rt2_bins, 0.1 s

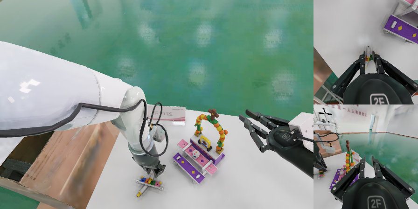R 608 -67 236, 65 74 -17, 75 -65 9, 23. L 438 203 35, 2 -1 -100, -16 -99 0, 26. Camera 226 41 719, 59 27 -76, 29 -95 -12

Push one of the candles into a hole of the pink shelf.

0 128 128 128 128 128 128 194 128 129 125 128 128 128 190
